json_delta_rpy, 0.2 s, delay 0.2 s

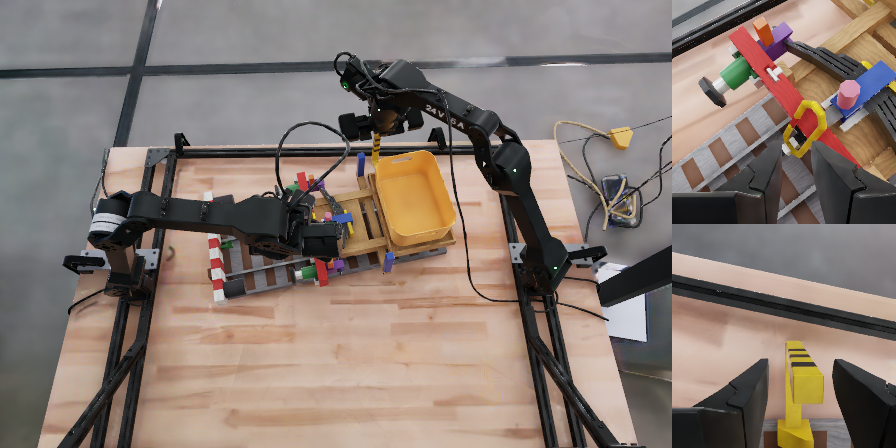R 336 -102 131, 24 5 -97, 20 -98 0, 33. L 83 73 188, 60 -11 -79, -40 -90 -18, 15. Camera -315 -10 1017, 43 1 -90, -1 -100 -1

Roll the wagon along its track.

{"right": {"position": {"x": -1.8, "y": -0.8, "z": 10.3}, "grip": 0.43}, "left": {"position": {"x": 2.3, "y": 4.6, "z": 3.5}, "rotation": {"roll": -2.2, "pitch": 2.4, "yaw": 5.0}, "grip": 0.18}}
